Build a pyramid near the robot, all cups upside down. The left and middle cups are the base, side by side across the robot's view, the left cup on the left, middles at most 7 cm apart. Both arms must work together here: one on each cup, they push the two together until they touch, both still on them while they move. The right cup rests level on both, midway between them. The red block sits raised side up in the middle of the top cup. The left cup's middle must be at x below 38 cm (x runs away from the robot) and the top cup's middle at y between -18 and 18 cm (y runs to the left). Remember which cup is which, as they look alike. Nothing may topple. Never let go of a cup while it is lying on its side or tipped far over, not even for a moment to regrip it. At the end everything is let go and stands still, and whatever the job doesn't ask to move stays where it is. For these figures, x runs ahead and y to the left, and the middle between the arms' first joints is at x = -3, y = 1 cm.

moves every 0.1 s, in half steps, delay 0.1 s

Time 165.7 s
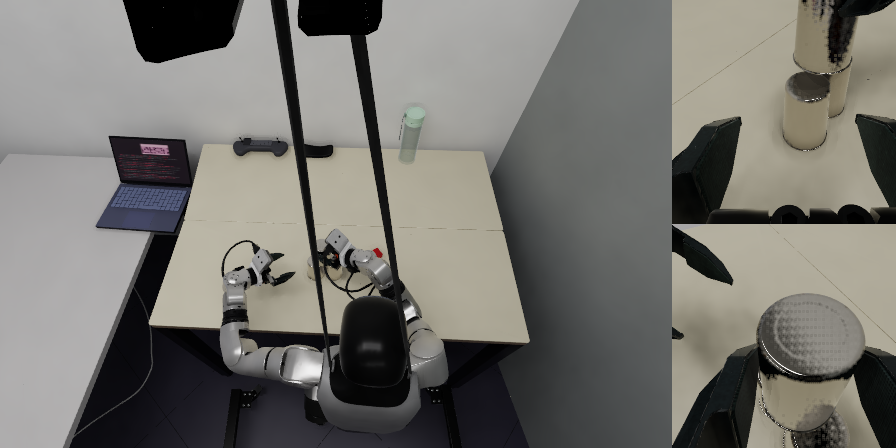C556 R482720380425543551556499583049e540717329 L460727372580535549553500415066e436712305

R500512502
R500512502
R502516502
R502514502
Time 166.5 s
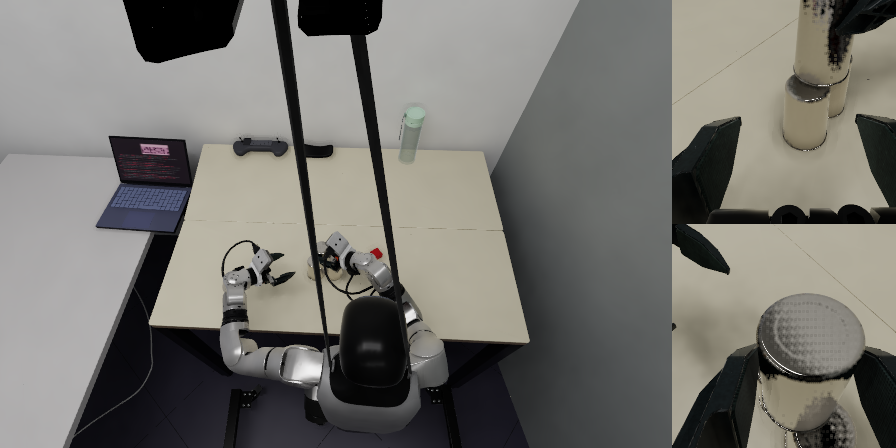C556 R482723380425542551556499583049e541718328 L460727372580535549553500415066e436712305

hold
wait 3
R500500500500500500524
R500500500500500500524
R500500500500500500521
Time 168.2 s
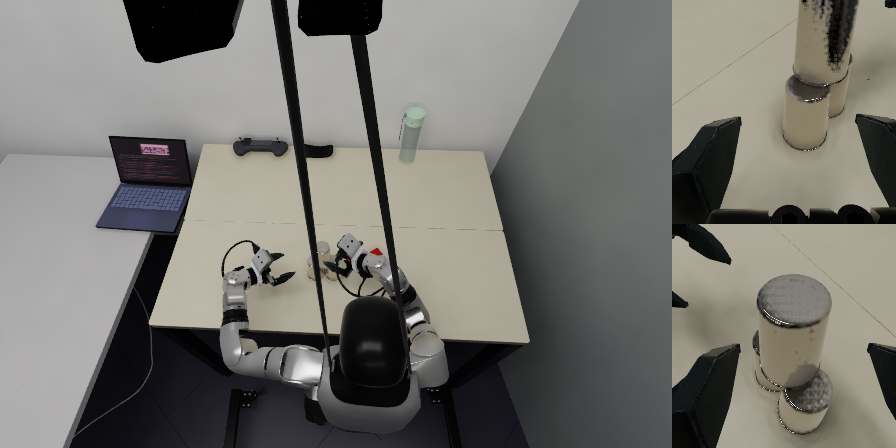C556 R492719375426543553557498582072e546719327 L460727372580535549553500415066e436712305

R551522510496514500500
R558534519498520500500
R560536525500522500500
R563536529500522500500
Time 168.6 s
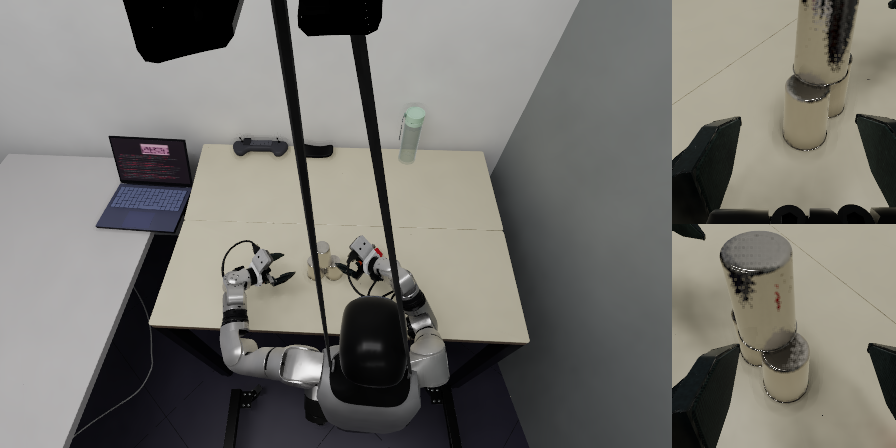C556 R501723376431544557564500577072e551722323 L460727372580535549553500415066e436712305

R567536532500524498500
R567538530498522498500
R567538530500524498500
R567540530500524498500
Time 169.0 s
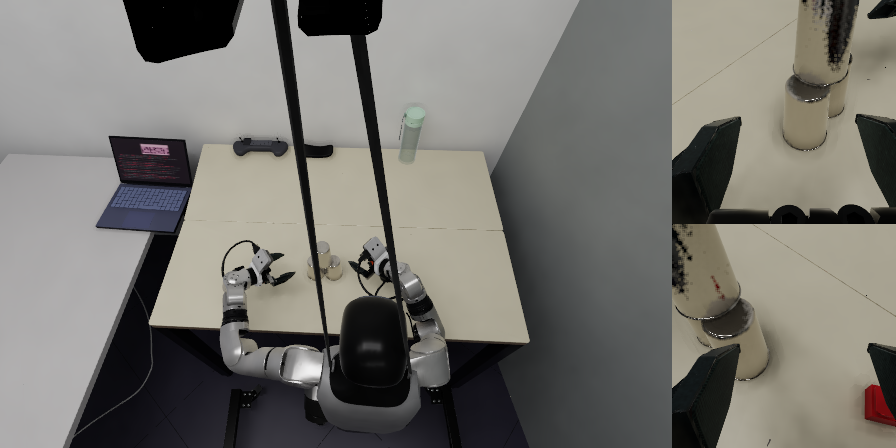C556 R512730381440546565573499568072e555724319 L460727372580535549553500415066e436712305

R563536529500522498500
R546524522500516500500
R540520519500514500500
R536520517500512500500
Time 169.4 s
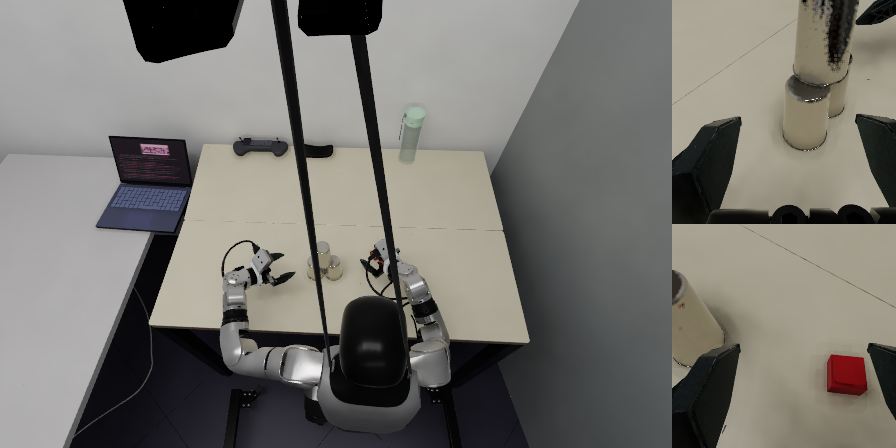C556 R520736385447547571580499560072e558725316 L460727372580535549553500415066e436712305

R535520515498512498500
R531516513498510500500
R527514510500510500500
R523512508500508500500
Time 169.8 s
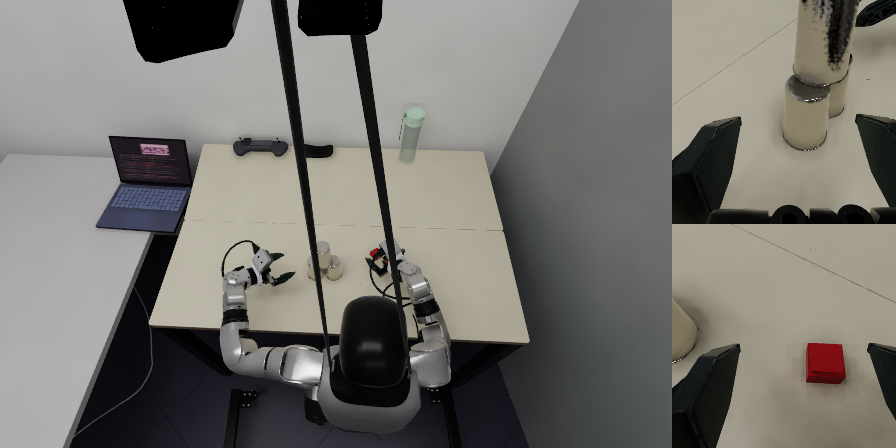C556 R525739387452548573583499555072e558726315 L460727372580535549553500415066e436712305

R521510506500508500500
R519508506500506500500
R521508508500506500500
R519508506500506498500
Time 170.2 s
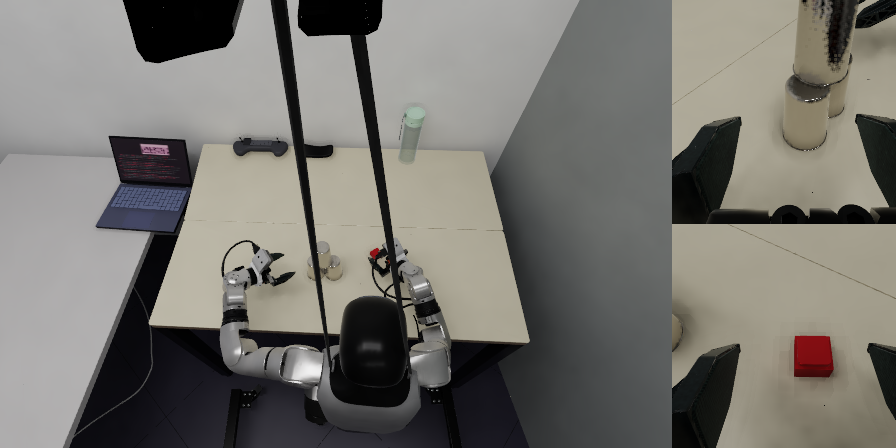C556 R528741388454548575585500553072e558726315 L460727372580535549553500415066e436712305

R514506505
R508502503
R508500501
R506500501
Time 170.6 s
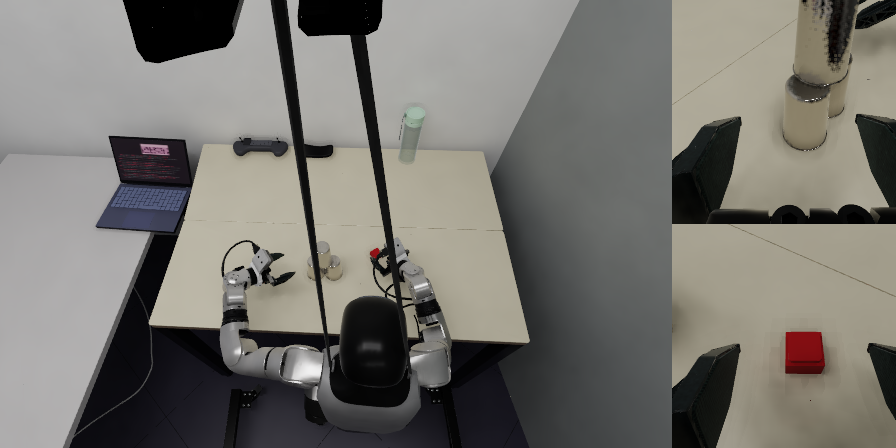C556 R529742389455549575586499552072e559726315 L460727372580535549553500415066e436712305

R506498501
R506498501
R504500500
hold
hold
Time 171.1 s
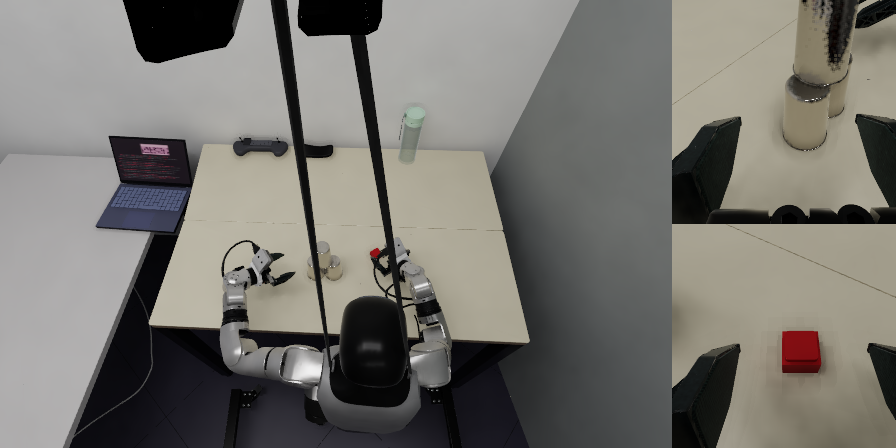C556 R530742389456549575586499551072e559726315 L460727372580535549553500415066e436712305

hold
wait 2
R495520510500500500494
R492536519500500500494
R490536519
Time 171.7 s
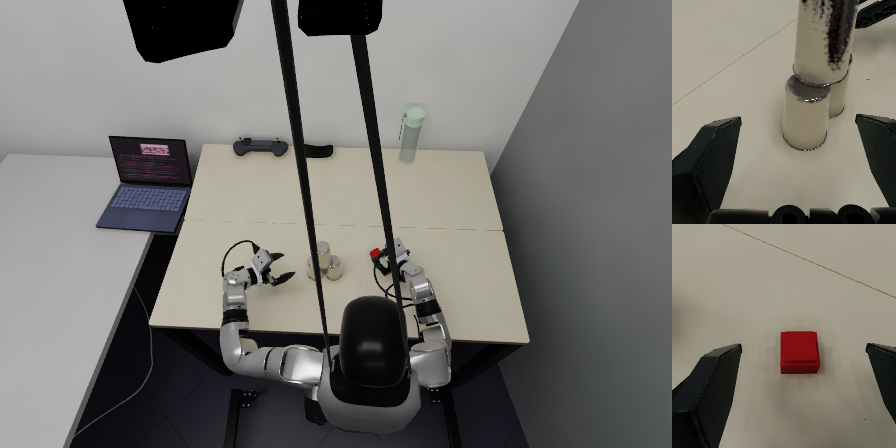C556 R530744390456548576586499550068e558726315 L460727372580535549553500415066e436712305

R487532517
R487528515
R485528513
R487524511
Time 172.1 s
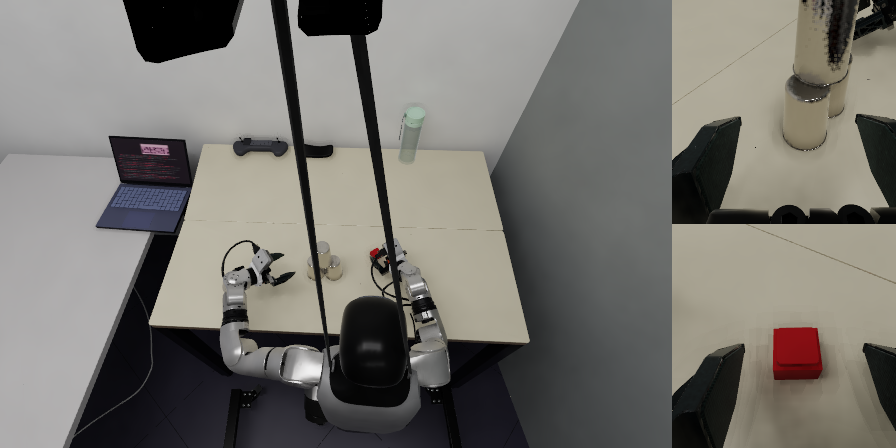C556 R529749393457548576587499550067e556726316 L460727372580535549553500415066e436712305

R487520509
R489518507
R489516507
R489514507
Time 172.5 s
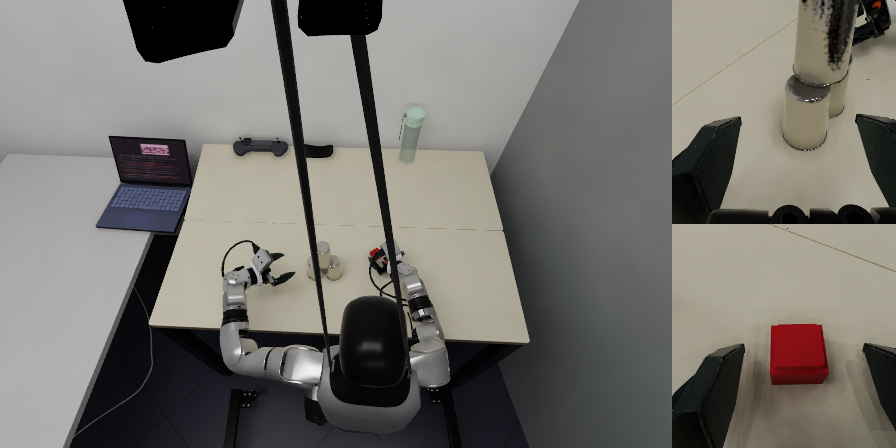C556 R528753394457548576587499549067e554726317 L460727372580535549553500415066e436712305

R487514507
R488510505
R490504503
R492500501
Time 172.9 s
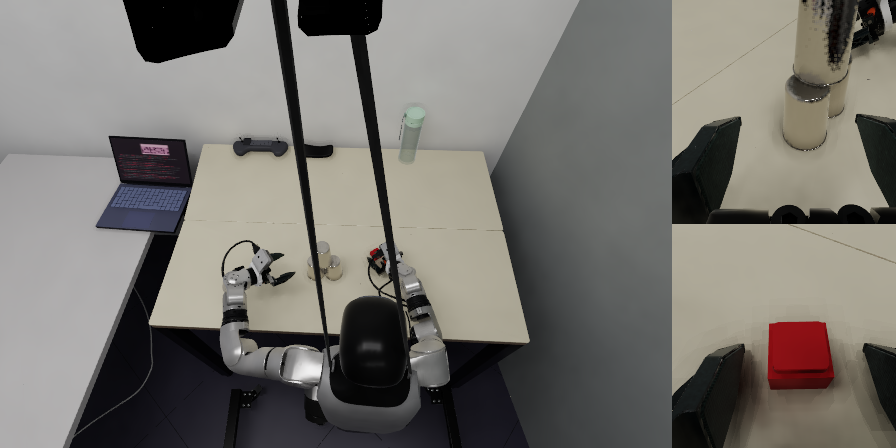C556 R527755395457549576587499549067e553726318 L460727372580535549553500415066e436712305

R492498499
R492498501
R492498501
R494498501
R496500498
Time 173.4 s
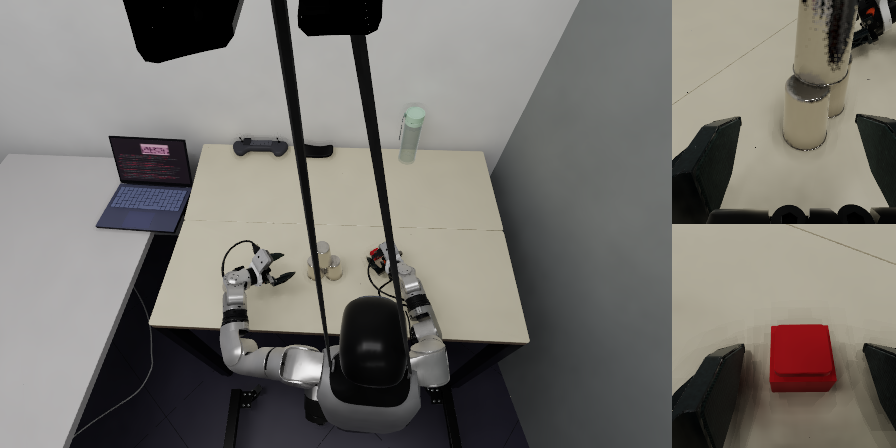C556 R527755396457548576587499550067e553725318 L460727372580535549553500415066e436712305

hold
hold
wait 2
R500502500500500500460
R500502500500500500460
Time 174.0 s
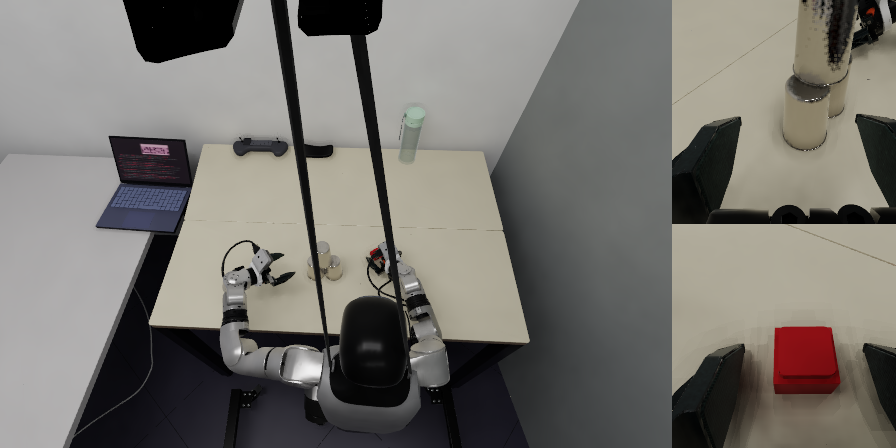C556 R526755396456548576586499551060e553725318 L460727372580535549553500415066e436712305

R500502500500500500460
R500500500500500500467
R500500500498500500469
R500502500498500500469
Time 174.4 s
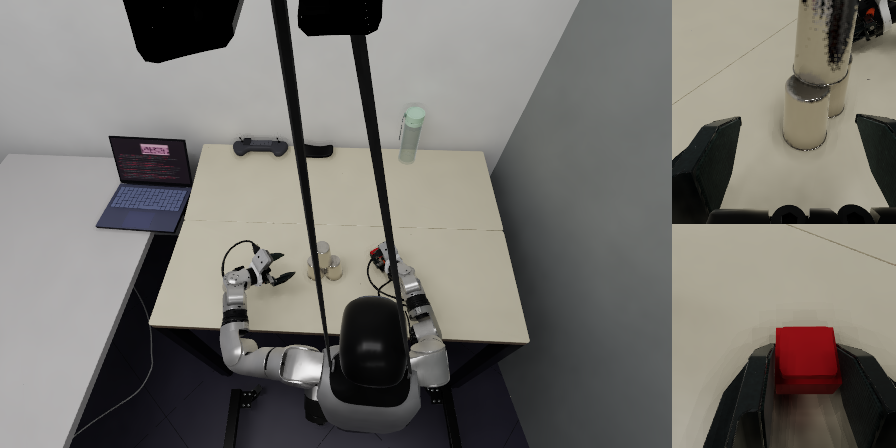C556 R526755396456548576586499551032e553725318 L460727372580535549553500415066e436712305

R500500500500500500469
R498472498500492502490
R498446496500484500490
R494404497500472500490
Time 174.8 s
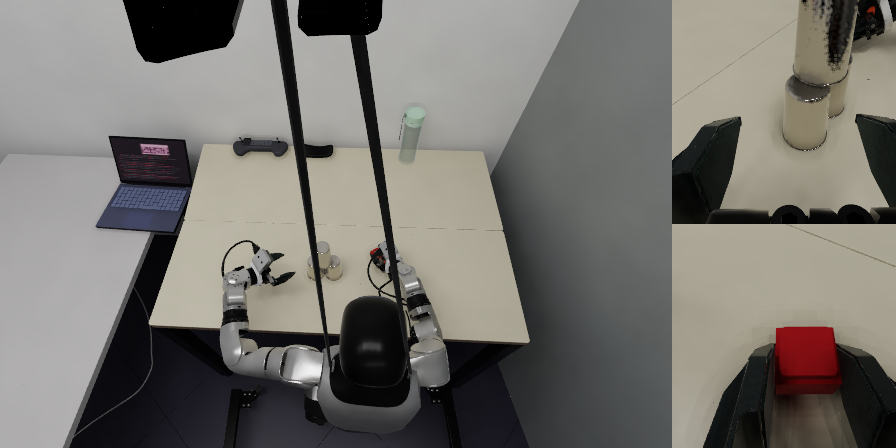C556 R526753395455549575585498553032e554724319 L460727372580535549553500415066e436712305

R488380495500464502490
R485378487498462504490
R482388483496462504490
R470410473496466504490
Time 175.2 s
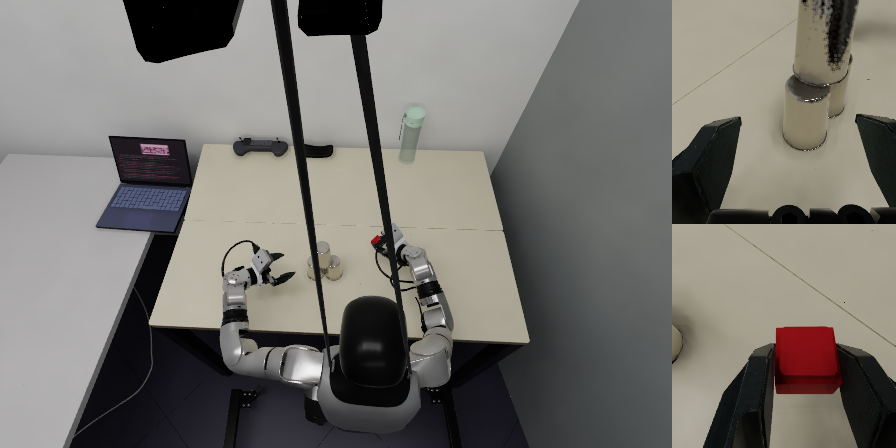C556 R525733395441548564573497569032e560717324 L460727372580535549553500415066e436712305

R461428463496470502490
R441432447498468502490
R431422440500464502490
R428424438498464502490
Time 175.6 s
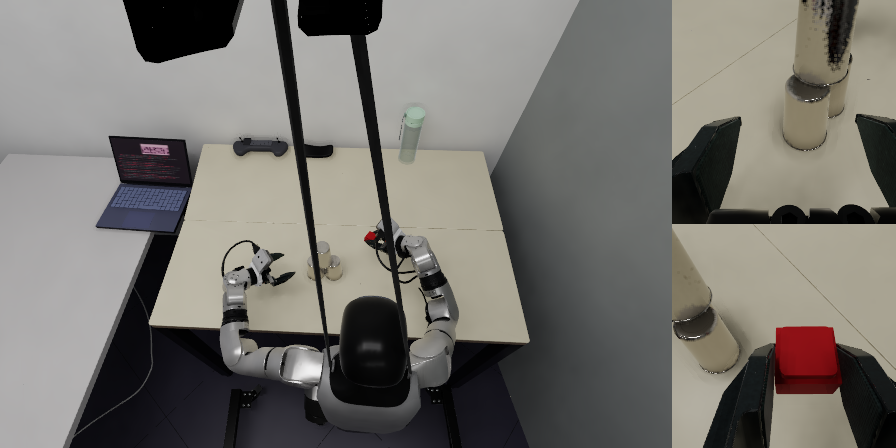C556 R517720388429549551557498582032e562710328 L460727372580535549553500415066e436712305

R437432441498468502490
R452458452498476502490
R463478463498482502490
R472490474498488502490
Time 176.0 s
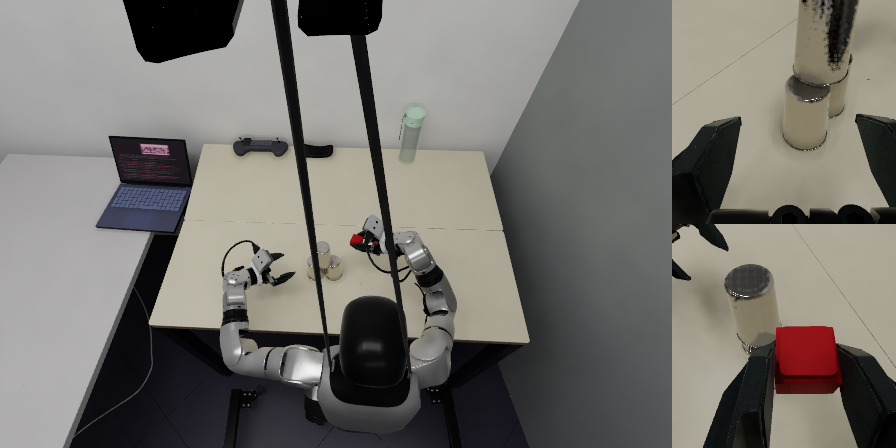C556 R507710379421548537542499591032e560706332 L460727372580535549553500415066e436712305

R478490482498492502490
R483492485500494502490
R487492489500494502490
R487492489
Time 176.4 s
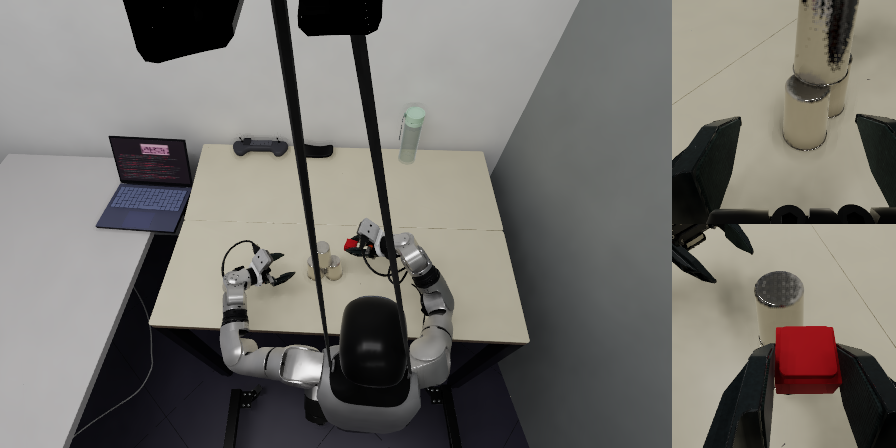C556 R503709376419549532536499593032e559706332 L460727372580535549553500415066e436712305

R487492491500494502490
R487492489
R492492495
R496492496
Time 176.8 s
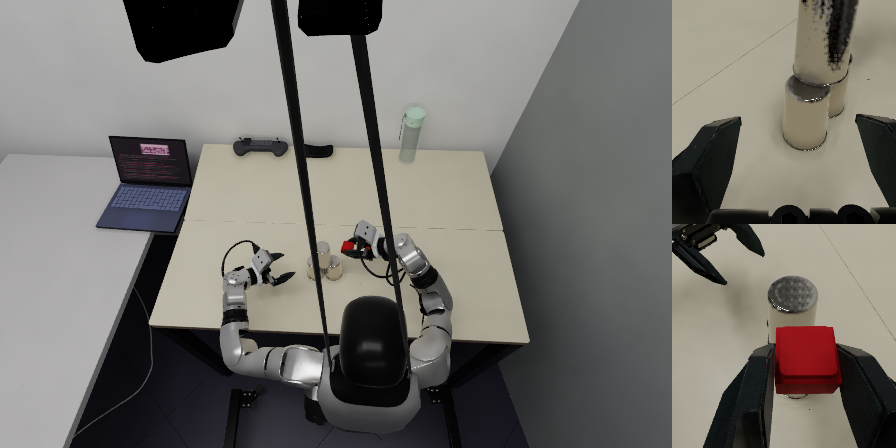C556 R500709374418549529533499594032e558706333 L460727372580535549553500415066e436712305

R500494502
R500494502
R500494502
R502492502
R502494502
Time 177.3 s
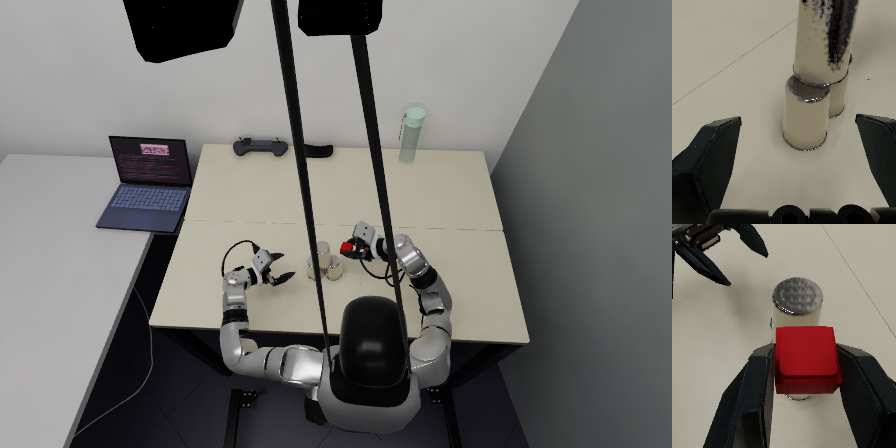C556 R500709373418549529533499594031e558706333 L460727372580535549553500415066e436712305

R502494502
R502498502
hold
hold
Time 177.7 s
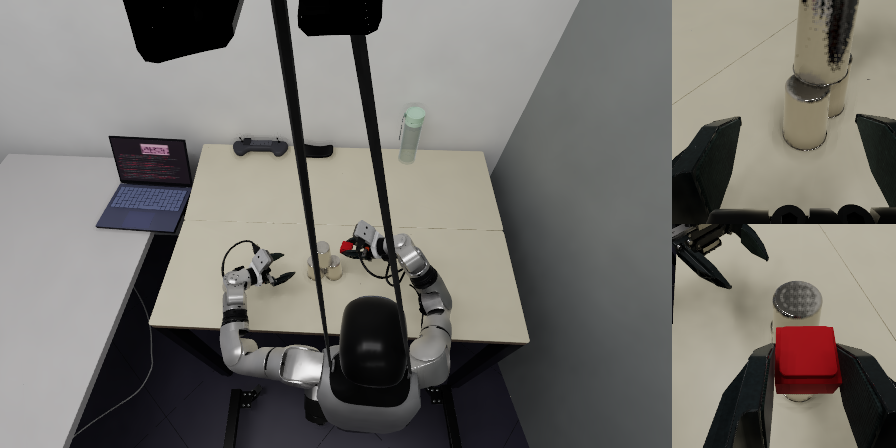C556 R500708373417548529533499594031e557706333 L460727372580535549553500415066e436712305

hold
R475502510
R449502518
R432508522
R440514523
R452514522
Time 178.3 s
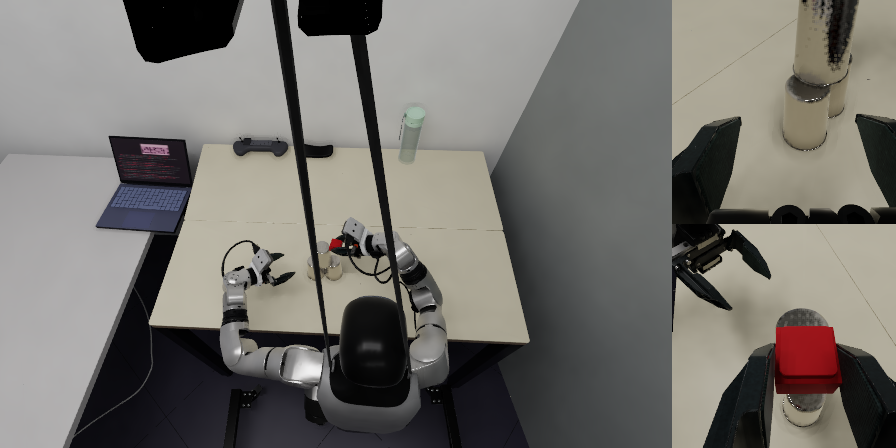C556 R491708376416547528532501595031e551705335 L460727372580535549553500415066e436712305

R462512519
R467510515
R479508508
R487510507
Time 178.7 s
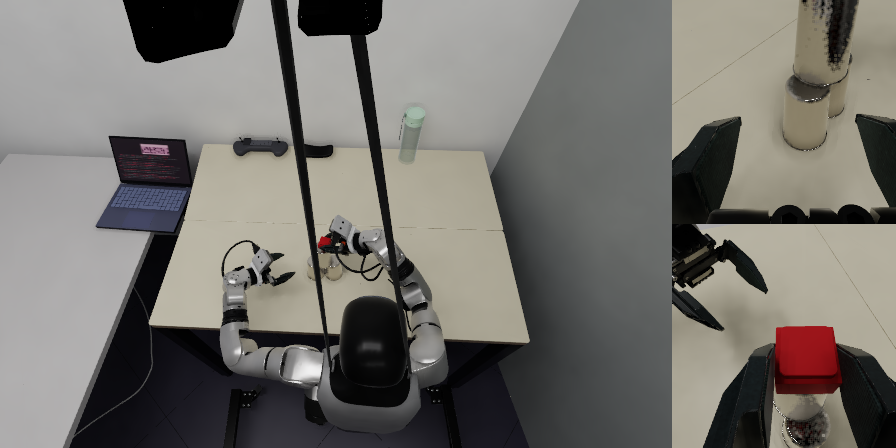C556 R484709378417547529533501594031e545704337 L460727372580535549553500415066e436712305

R488514505
R486514503
R488512503
R494514501
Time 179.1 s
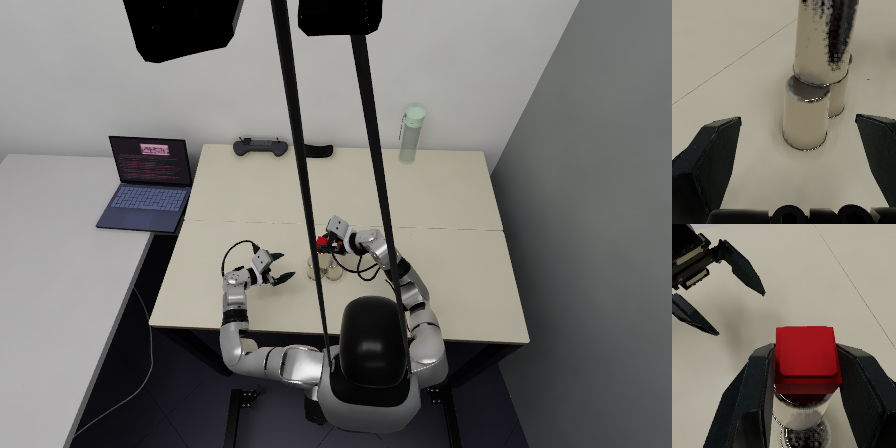C556 R483711379417547529533500594031e544704337 L460727372580535549553500415066e436712305

R498518500
R498520498
R496514498
R496508498
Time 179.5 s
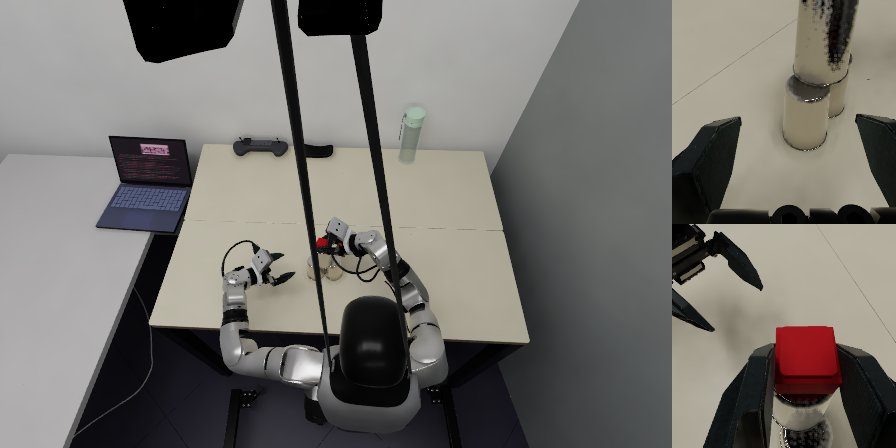C556 R483713380417548529534501594031e543705336 L460727372580535549553500415066e436712305

R496504498
R498506498
R498506498
R498504498
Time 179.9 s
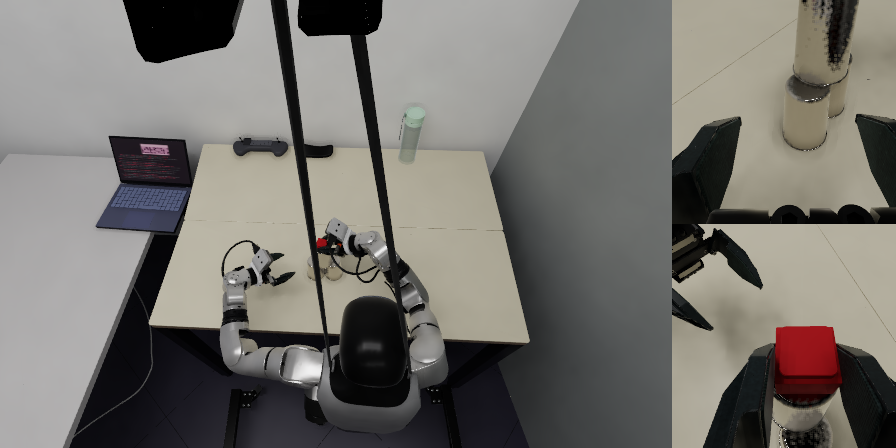C556 R482714380417548530534500594031e543705336 L460727372580535549553500415066e436712305

hold
hold
hold
R500502500498498500531
R500502500498498500531
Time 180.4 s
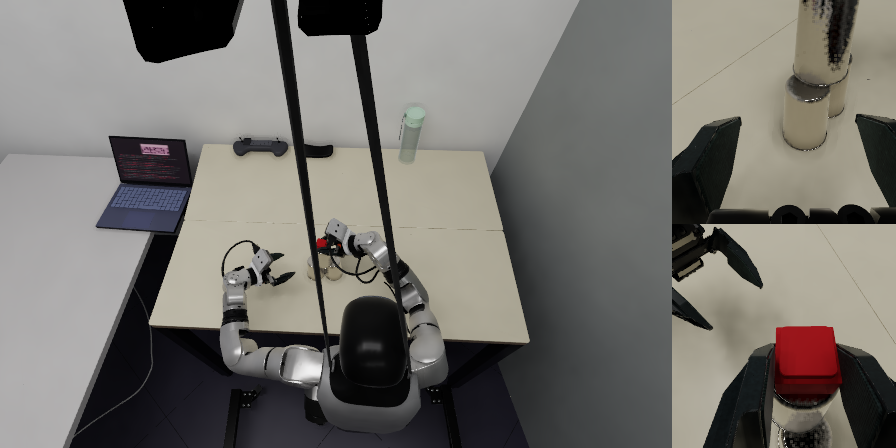C556 R482714380417548530533499594034e543706336 L460727372580535549553500415066e436712305

R500500500500500500526
R500494500502500500507
R500496500
hold
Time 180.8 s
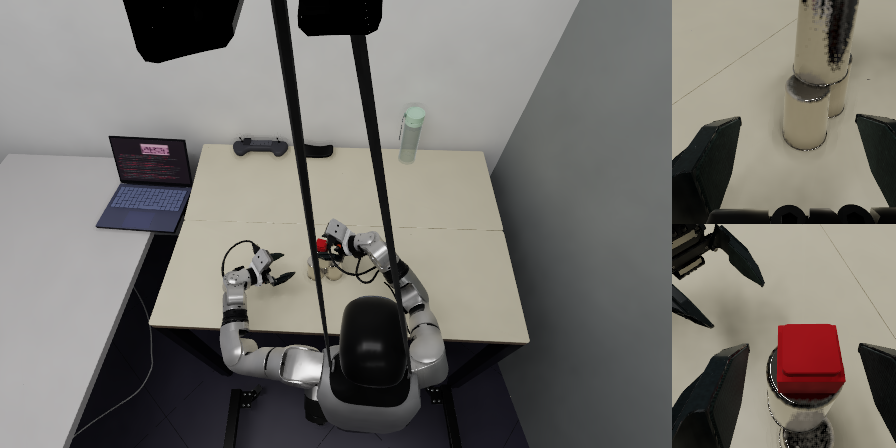C556 R482714379417548529533500594061e543706336 L460727372580535549553500415066e436712305

hold
R514482497
R529466491
R545450484501500506500
R550442478501498510500
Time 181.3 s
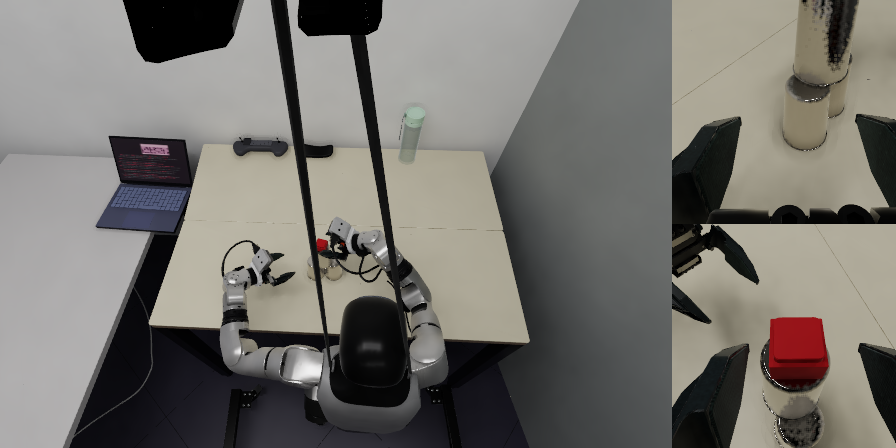C556 R486711379418549531534498594062e546705336 L460727372580535549553500415066e436712305

R558440473504496520500
R566442470506496528500
R542460478504498524500
R517474486503498514500
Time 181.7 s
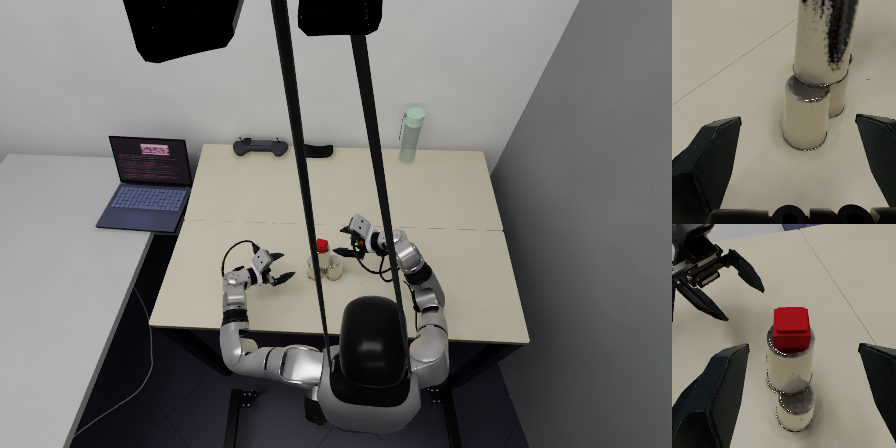C556 R496702376414539532534499594062e554705335 L460727372580535549553500415066e436712305

R499490492
R500500496
hold
hold
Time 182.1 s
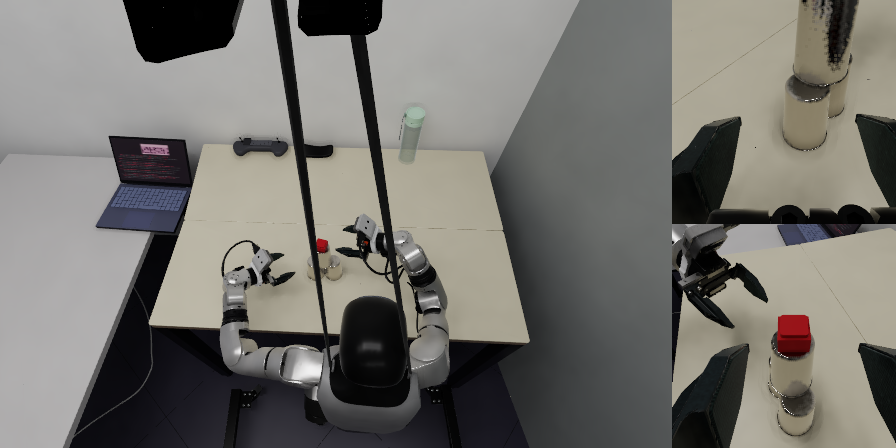C556 R497700375412536532534499594062e555706334 L460727372580535549553500415066e436712305

hold
hold
hold
hold
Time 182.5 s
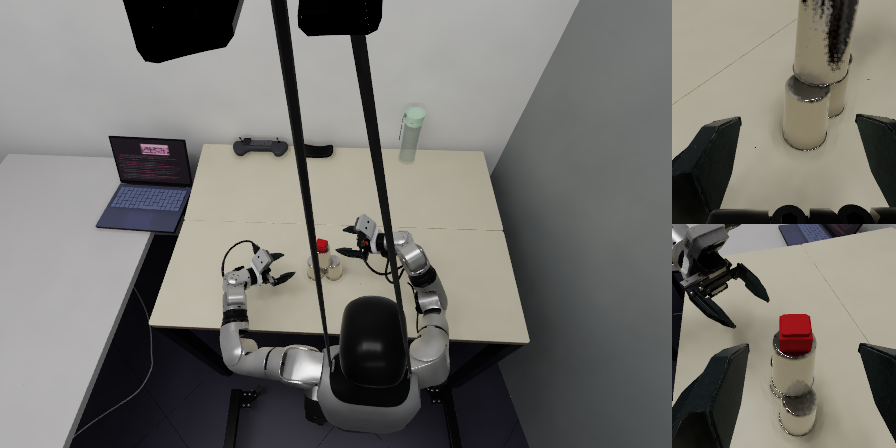C556 R497700375412535531533500594062e555706334 L460727372580535549553500415066e436712305

hold
hold
hold
hold
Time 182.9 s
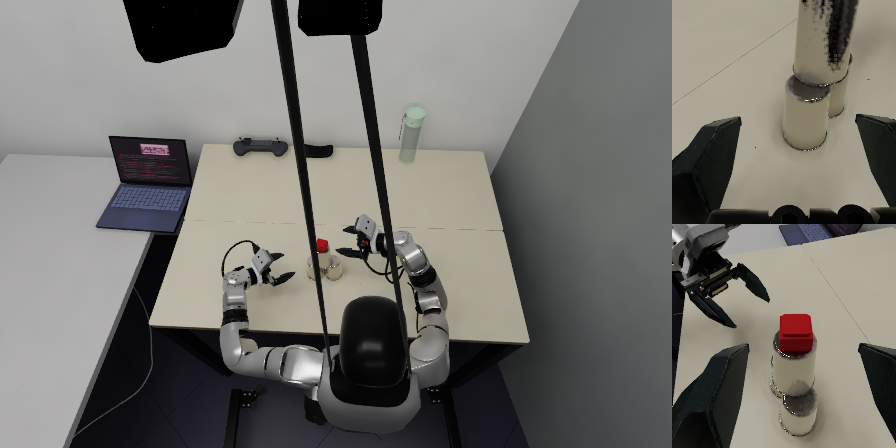C556 R497700375412535531533500594062e555706334 L460727372580535549553500415066e436712305

hold
hold
hold
hold
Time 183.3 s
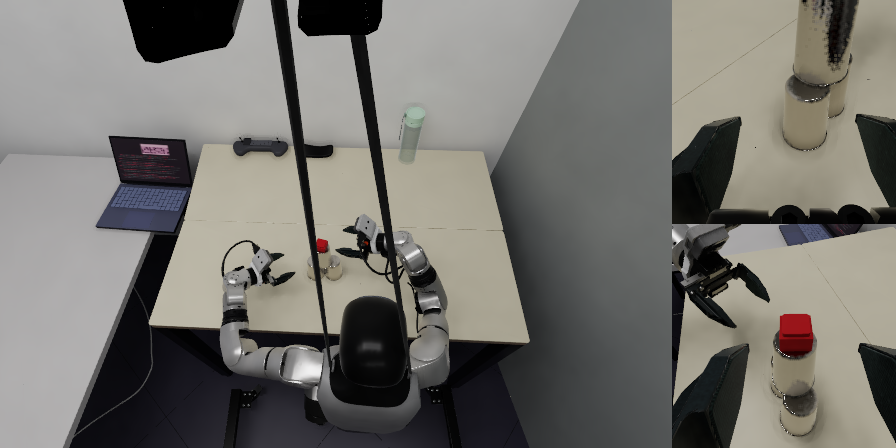C556 R497700375412535531533500594062e555706334 L460727372580535549553500415066e436712305

hold
hold
hold
hold
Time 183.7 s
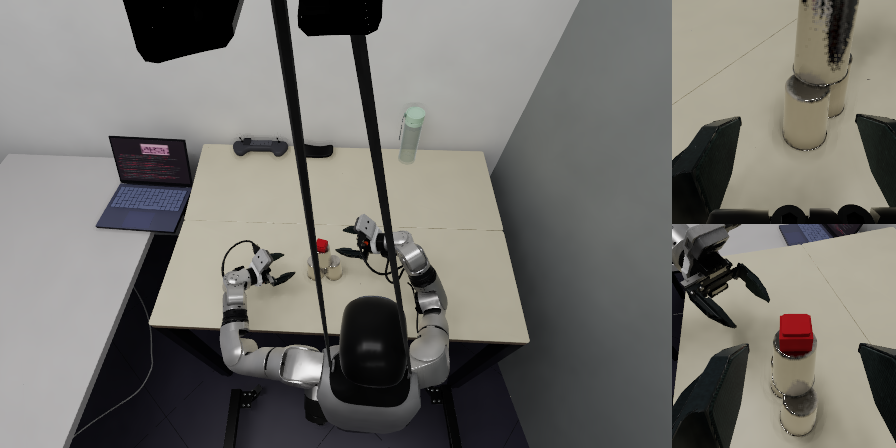C556 R497700375412535531533500594062e555706334 L460727372580535549553500415066e436712305

done
